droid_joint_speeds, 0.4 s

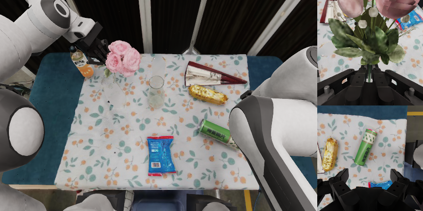R joints -1 -39 0 -153 -1 113 44, 334 -257 306, -1 -2 -100, -100 -1 1, 85. L joints 12 21 -3 -102 -29 103 86, 582 233 229, -18 -52 -83, -94 34 0, 6. Camera 156 2 854, 37 2 -93, 6 -100 1

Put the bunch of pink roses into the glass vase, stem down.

[0.00, 0.00, 0.00, 0.00, 0.00, 0.00, 0.00, 0.00, 0.11, -0.06, -0.09, -0.01, -0.53, -0.40, -0.09, 1.00]
